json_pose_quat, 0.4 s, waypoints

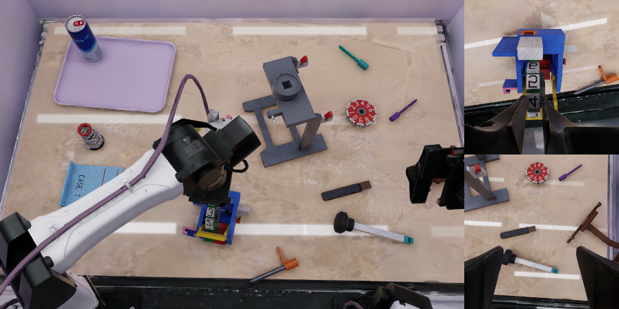R 228 -335 286, 82 6 -57, 7 -100 0, 85. L 208 47 159, 22 -5 -98, -16 -99 1, 16. Camera 1 -10 907, 37 3 -93, 2 -100 -2
{"right": {"position": [0.228, -0.335, 0.286], "rotation": [0.017, -0.885, -0.032, -0.463], "gripper": 0.085}, "left": {"position": [0.208, 0.047, 0.159], "rotation": [0.016, 0.990, -0.081, 0.110], "gripper": 0.016}}

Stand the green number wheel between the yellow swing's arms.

{"left": {"position": [0.206, 0.048, 0.148], "rotation": [0.015, 0.991, -0.077, 0.105], "gripper": 0.000}}
